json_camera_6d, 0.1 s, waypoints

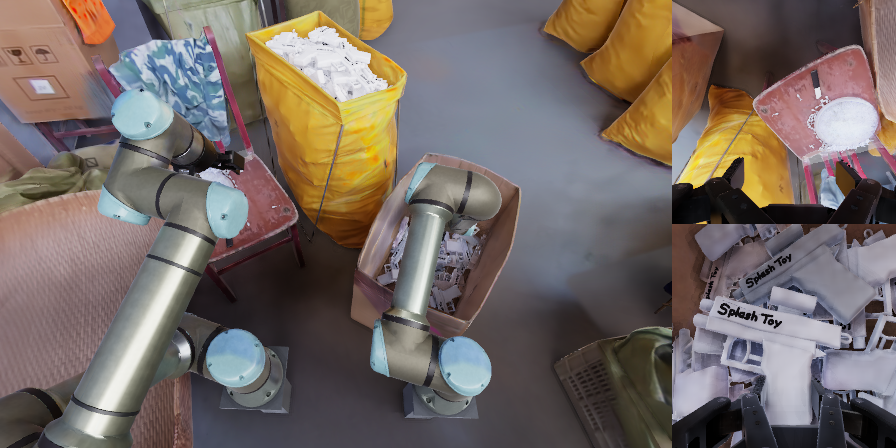R 417 89 1544, 24 71 66, -94 -1 35, 47. L -273 -128 818, 4 10 99, -100 -2 4, 88. Camera 1419, -2 -57 -82
{"right": {"position": [0.417, 0.089, 1.544], "rotation": [-0.261, 0.705, -0.660, -0.935, -0.015, 0.353], "gripper": 0.047}, "left": {"position": [-0.273, -0.128, 0.818], "rotation": [-0.027, 0.994, -0.103, -0.999, -0.023, 0.043], "gripper": 0.088}}

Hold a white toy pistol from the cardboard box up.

{"right": {"position": [0.417, 0.087, 1.538], "rotation": [-0.259, 0.714, -0.651, -0.934, -0.013, 0.356], "gripper": 0.007}, "left": {"position": [-0.273, -0.128, 0.818], "rotation": [-0.027, 0.994, -0.102, -0.999, -0.023, 0.043], "gripper": 0.088}}
